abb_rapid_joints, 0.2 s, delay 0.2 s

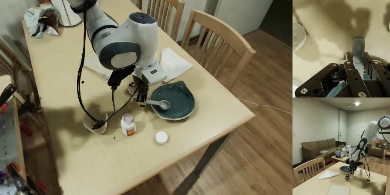R joints 2 42 -4 -117 5 158 35, 569 -30 38, -2 -2 -100, 63 78 -3, 24. Camera 356 -429 620, 31 55 -78, 87 -49 0
MoveAbsJ [2.0,41.9,-4.1,-117.4,4.6,158.5,34.5], vmax, fine, tool0;
g_MoveTo 23.6;

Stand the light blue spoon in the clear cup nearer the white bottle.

MoveAbsJ [0.7,41.9,-2.7,-117.6,5.1,159.5,33.8], vmax, fine, tool0;
g_MoveTo 0.3;
